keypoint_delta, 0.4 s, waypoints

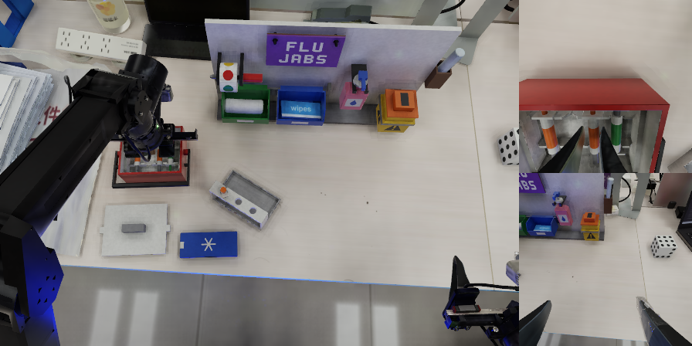R 311 550 55, -3 50 87, 100 -1 3, 83. L -187 722 283, 0 100 7, 100 0 4, 16. Camera 759, 1 95 31, 100 -1 0

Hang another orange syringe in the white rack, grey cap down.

R500500500495500500504500500 L500504501496499501505499501
